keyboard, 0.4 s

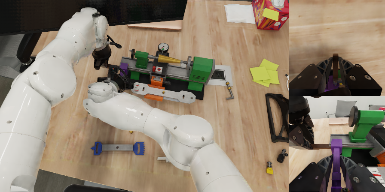R -99 729 481, 17 60 78, 98 -1 -21, 16. L -169 727 548, 2 99 12, 20 -12 97, 15. Camera 802, 0 88 47, 100 0 0

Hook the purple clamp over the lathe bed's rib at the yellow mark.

R> x16 L> d4 s1 x7
